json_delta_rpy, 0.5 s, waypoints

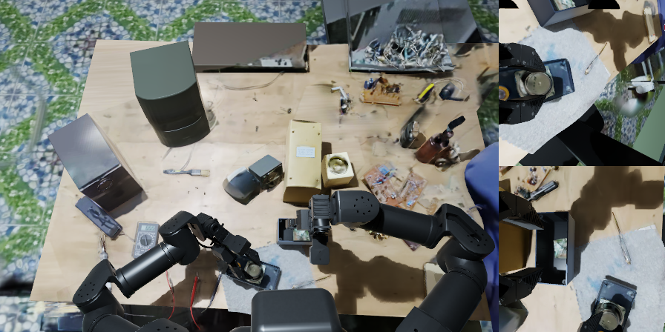R 359 -110 127, 14 -1 -99, 4 100 -1, 68. L 241 64 47, -37 -51 -77, -81 59 1, 41. Camera 78 57 1282, 40 0 -92, -4 -100 -2

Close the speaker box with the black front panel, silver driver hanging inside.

{"left": {"position": {"x": 1.3, "y": -0.1, "z": 33.5}, "rotation": {"roll": -0.3, "pitch": -0.3, "yaw": 0.0}, "grip": 0.00}}
